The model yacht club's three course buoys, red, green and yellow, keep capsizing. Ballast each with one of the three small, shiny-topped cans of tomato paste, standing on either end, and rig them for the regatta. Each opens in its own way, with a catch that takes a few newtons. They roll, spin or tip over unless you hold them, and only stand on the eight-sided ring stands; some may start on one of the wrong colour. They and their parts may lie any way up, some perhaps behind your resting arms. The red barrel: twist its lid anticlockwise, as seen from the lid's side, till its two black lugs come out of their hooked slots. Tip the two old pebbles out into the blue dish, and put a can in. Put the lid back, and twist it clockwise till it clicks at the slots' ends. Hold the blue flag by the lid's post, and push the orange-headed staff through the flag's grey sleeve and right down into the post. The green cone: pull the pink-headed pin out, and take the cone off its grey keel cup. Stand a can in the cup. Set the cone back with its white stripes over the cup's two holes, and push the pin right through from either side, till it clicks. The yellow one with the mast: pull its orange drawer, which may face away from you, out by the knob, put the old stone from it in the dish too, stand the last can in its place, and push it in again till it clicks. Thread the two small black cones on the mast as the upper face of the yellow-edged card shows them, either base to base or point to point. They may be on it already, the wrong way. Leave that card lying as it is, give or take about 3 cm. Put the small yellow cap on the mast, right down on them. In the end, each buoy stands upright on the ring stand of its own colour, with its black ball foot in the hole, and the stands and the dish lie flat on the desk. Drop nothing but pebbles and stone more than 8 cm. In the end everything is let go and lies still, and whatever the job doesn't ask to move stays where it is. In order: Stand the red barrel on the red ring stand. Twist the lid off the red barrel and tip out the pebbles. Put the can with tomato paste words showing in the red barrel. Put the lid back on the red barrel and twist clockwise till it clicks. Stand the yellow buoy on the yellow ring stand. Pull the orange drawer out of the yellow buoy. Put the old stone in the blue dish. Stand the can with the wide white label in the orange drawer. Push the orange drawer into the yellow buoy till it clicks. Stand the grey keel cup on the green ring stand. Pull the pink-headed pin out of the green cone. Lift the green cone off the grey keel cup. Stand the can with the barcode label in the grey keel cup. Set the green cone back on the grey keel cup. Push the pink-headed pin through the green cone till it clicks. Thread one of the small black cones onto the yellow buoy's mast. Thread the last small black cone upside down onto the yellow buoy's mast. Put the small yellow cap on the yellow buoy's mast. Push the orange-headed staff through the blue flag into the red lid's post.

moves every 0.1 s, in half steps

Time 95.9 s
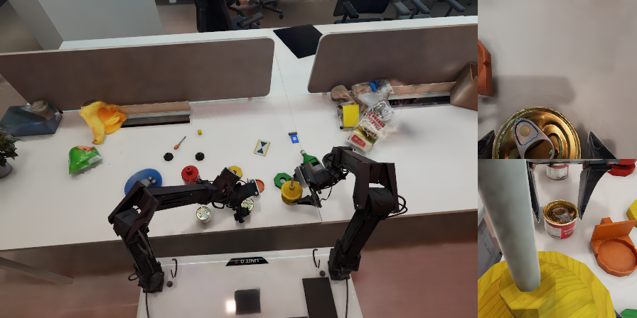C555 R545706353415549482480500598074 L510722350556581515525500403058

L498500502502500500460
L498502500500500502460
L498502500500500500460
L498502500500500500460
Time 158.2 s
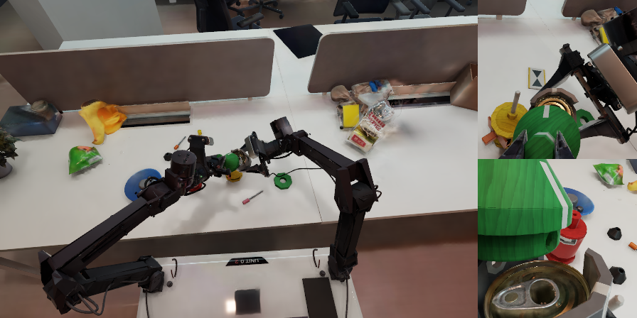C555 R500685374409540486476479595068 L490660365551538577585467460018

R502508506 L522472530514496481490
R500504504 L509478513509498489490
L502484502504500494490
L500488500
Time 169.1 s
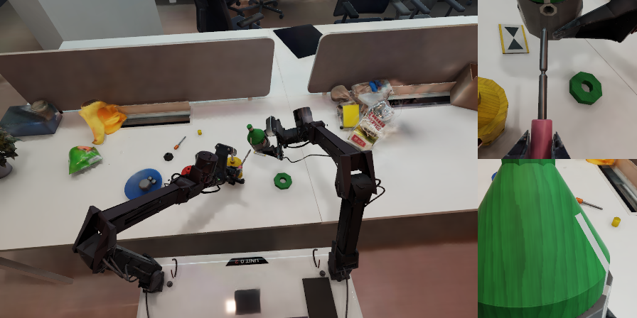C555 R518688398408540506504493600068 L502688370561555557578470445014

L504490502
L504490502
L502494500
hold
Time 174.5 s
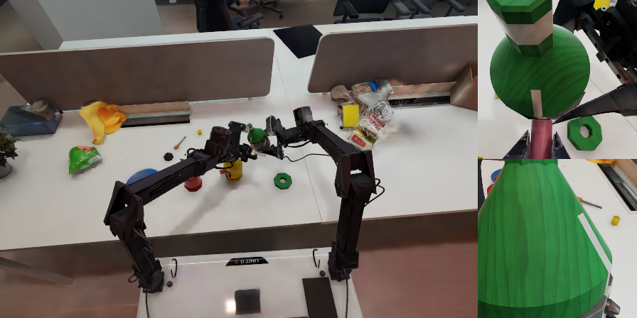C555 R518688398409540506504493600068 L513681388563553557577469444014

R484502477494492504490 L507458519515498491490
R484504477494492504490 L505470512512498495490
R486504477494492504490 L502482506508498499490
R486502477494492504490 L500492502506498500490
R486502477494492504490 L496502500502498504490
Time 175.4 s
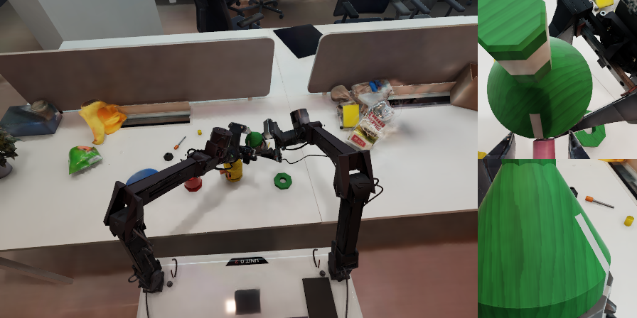C555 R516689395409541502500497600068 L513683388562555557577471444035

R502492502 L500490504
R502492502 L500490504
R502494502 L500492504
R500496502 L500494504
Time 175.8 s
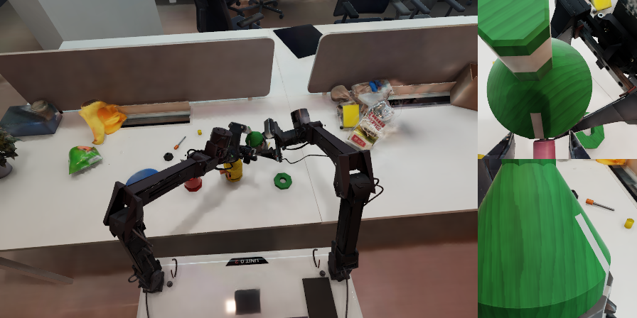C555 R516689395408539501500497600068 L513682388562554557577471443035

L498496502
R507496513504504498490 L481484488
R516494523508508497490 L464474475500498502500
R516498525508508495490 L437478489489486509526
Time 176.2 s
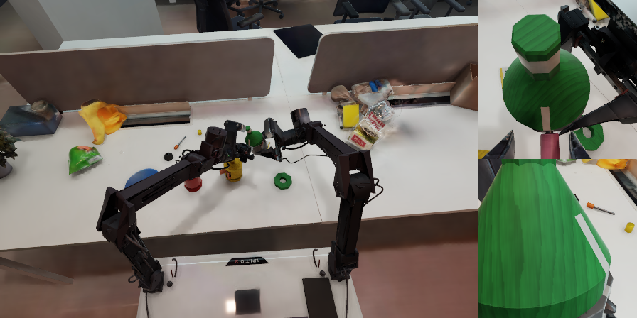C555 R516688395407538501499496600068 L509676387561551561579472445040

R514500523506508494490 L419498506477474516526
R513504519506508494490 L395518530466458523515
R513508517504508494490 L382520545460448525500
R528526524504518498490 L375528552458444527500
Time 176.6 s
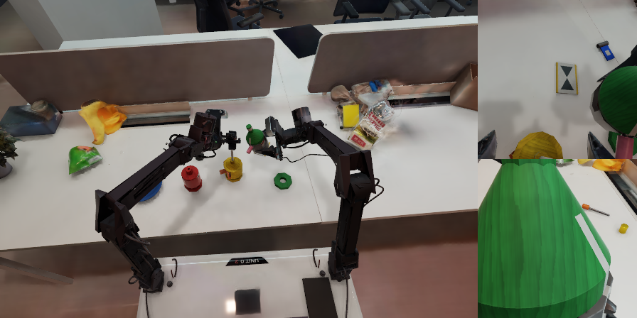C555 R517688396407537503501495600068 L490673397536565567593477473060

R545542534504528502490 L376542548454444528500
R562570533503538508490 L389576533458450527500
R570584530507544513490 L400606522462456523500
R574586500509546517490 L425634506471470518500
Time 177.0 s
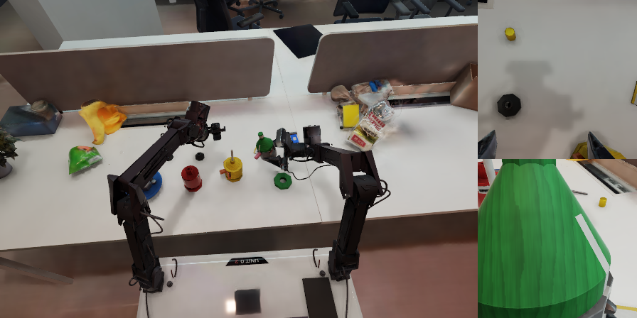C555 R528703397407531520521499598068 L469685406504581559599489507060

R576578474509546519490 L444640500479478514500
R570546451511540519490 L458632499485484511500
R565518445513538519490 L464624501487484509500
R547498458511530513490 L470596500487488507500
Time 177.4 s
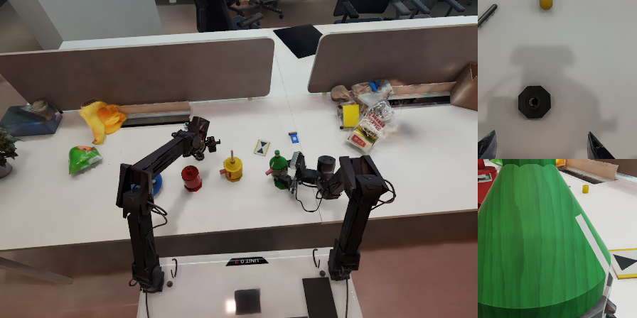C555 R538713383409519538539502592068 L461708408492585553598497519060

R534490471511524509490 L476574496490492505500
R522490496510518505490 L487542493492496503500
R517492511508516501490 L495524490492498501500
R515498519504516498490 L501516486492500501500
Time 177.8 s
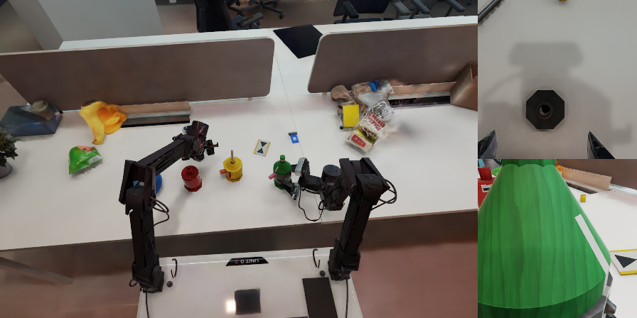C555 R540711379410513541541501591068 L458713409489585552598499522060

R515502517502514496490 L501516486492500501500
R515502519502514496490 L501514486492500501500
R515502519502514496490 L501516484492500501500
R511500517502512498490 L501512486492502501500
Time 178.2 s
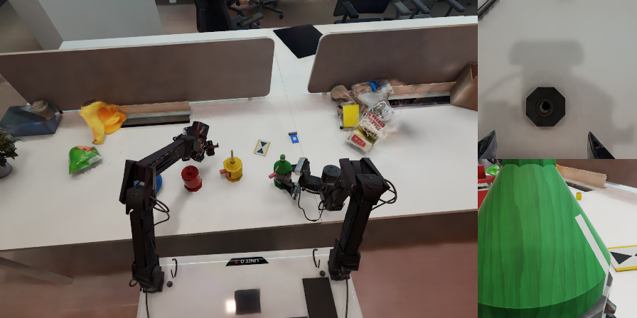C555 R541711380411514544544501590068 L459714408489585551597499522060

R507498511502508498490 L501508492
R504498504 L500506494
hold
hold
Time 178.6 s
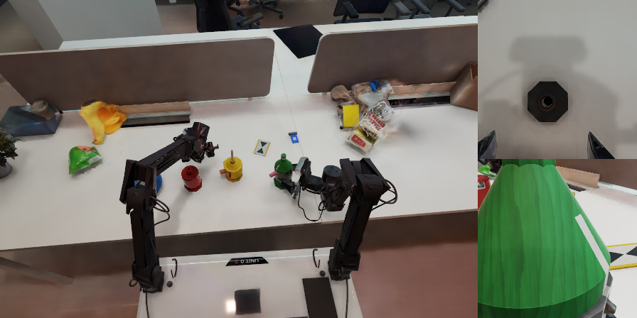C555 R542711381413514546547500588068 L458715407488586549597500522060

hold
hold
hold
R502514502 L497518512
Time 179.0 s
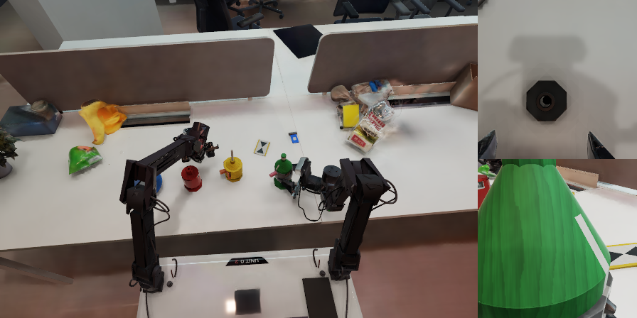C555 R542711381413515547547500588068 L459715407489587549598500522060

R504528502 L494538526
R502534500 L493552532
R500530500 L492550531
R498516500 L494534528
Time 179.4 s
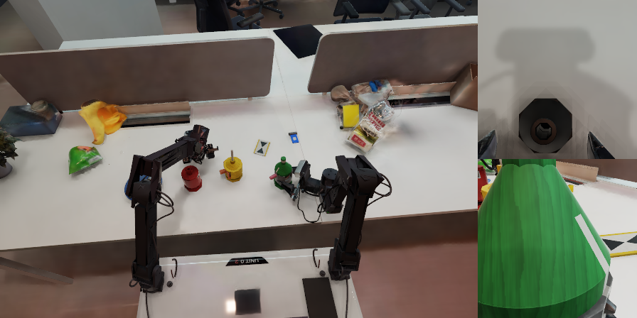C555 R542717381413515547548500588068 L457725411489587548597500523060

R498506500 L498524524
L499510514
L499504508
R500502498498498500521 L500500504
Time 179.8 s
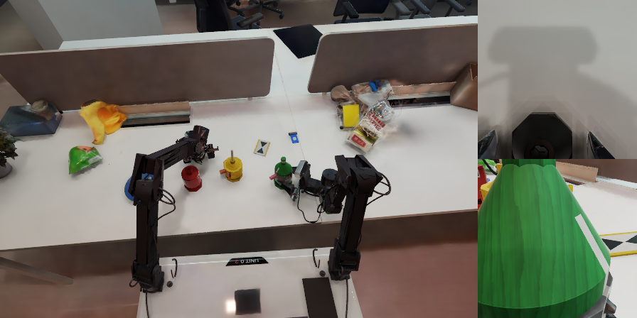C555 R542717381413514547548499588069 L457727413489587548597500522060

R500502498498498500521
R498504498498498500518
R500508498
R502506498
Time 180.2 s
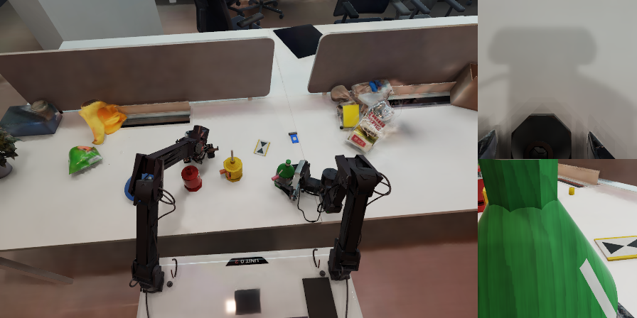C555 R542716381412514546546498589087 L457727414489587549598500522060

R502506498
R500506498
hold
hold
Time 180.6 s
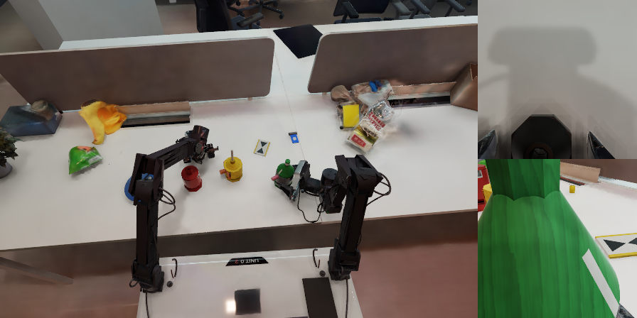C555 R542717381412514546546500589087 L457727414489587549598500522060

L500500500502498500460
L500500500502498500460
L498500498500498500460
L498500498500500500461
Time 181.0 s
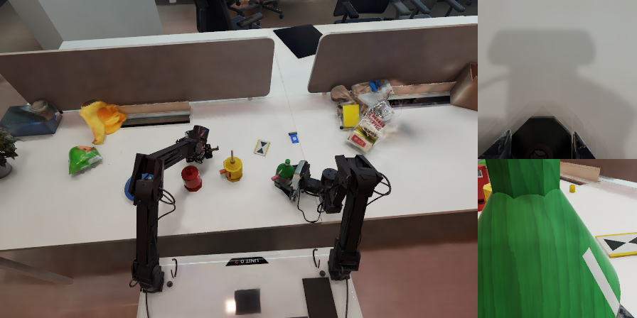C555 R542717381412515546546500589087 L457727414489586550598500522040

L498500498500500500461
L498500498500500500461
hold
hold
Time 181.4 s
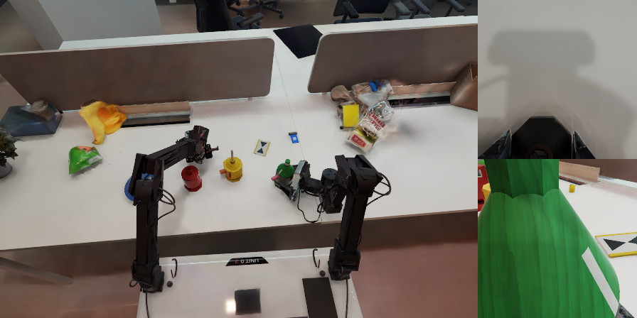C555 R542717381413515546547500588087 L457727414489586550598499522040

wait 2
R521498490 L500480498
R540494479 L500458496
R546490476 L510434495500504500490
R538488475 L522418500502510500490
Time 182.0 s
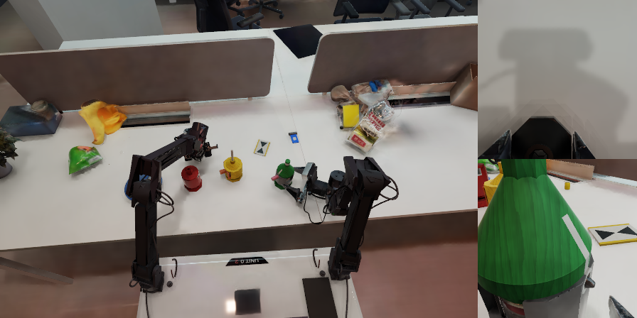C555 R549717378413515548548500587087 L457720413489587548598500521040

R519492483 L545402491502520498490
R505494490 L560394479500528498490
R496496496 L570384473500534498490
R498496496 L570380473500536498490
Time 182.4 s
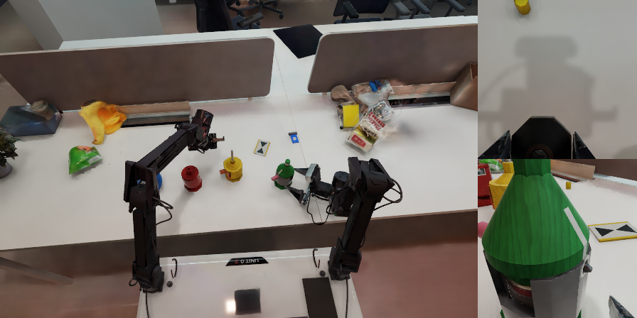C555 R551716377413515547548500588087 L468701410498587550600499505040

R498496498 L573386466500538500490
R498494498 L576392458500542500490
R498496498 L589414441500552500490
L596432427502558500490
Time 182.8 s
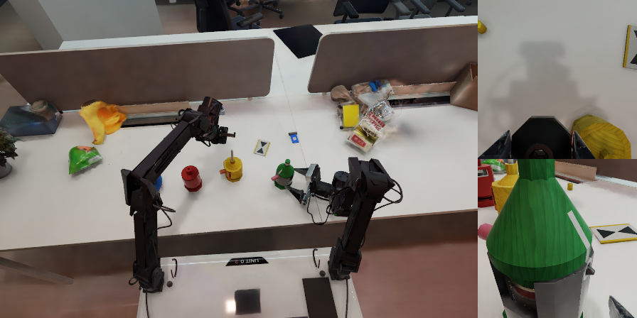C555 R551716377413515546547500588087 L482683401512587548597499478040

L592456427502556500490
L583468434504552500490
L553494458504536500490
L530514476502522498490
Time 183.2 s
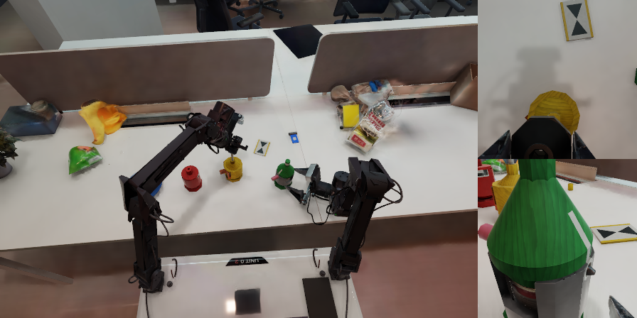C555 R551716377413515546547500588087 L495679390523587544588500453040

L514510495504510498490
L510496505504504496490
L508486507504502496490
L508486505504502496490
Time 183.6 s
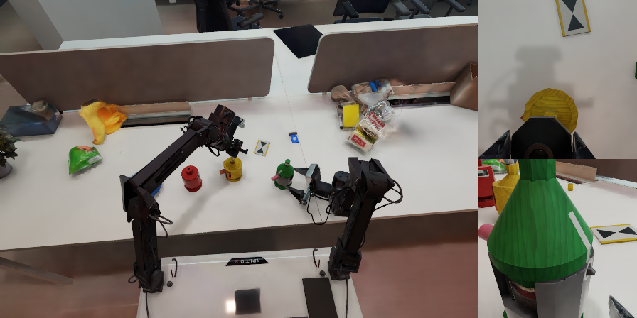C555 R551716377413515546547500588087 L495682389524587542587500450040

L508488505
L506490504
L506490504
L504492502
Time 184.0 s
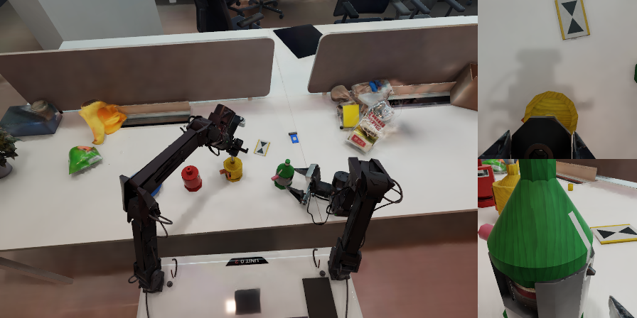C555 R551716377413515546547500588087 L496681389525587543586501450040

L504494500
hold
hold
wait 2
L500502500500502498490
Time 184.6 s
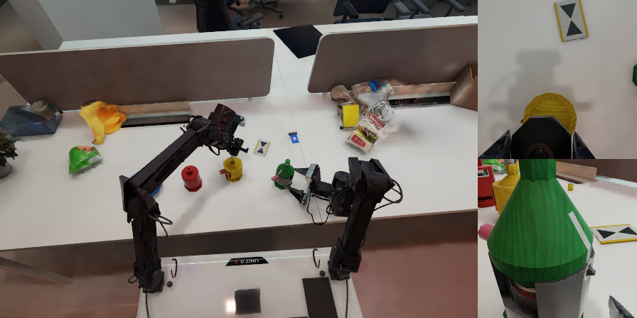C555 R551716377413515546547500588087 L496680390526586544586500449040

L502504500
L500506500
L498508500
L498512500
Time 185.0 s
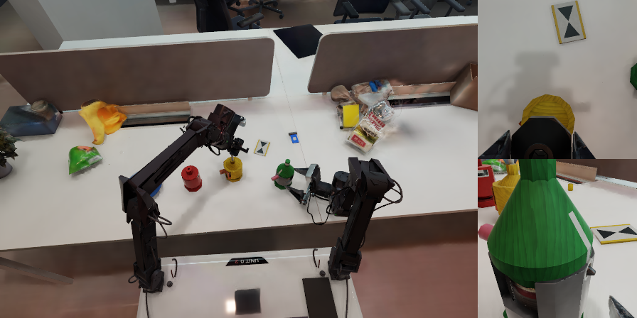C555 R551716377413515546547500588087 L497681390527586544586500449040

L498516500
L498518500
L498518500
L498516502
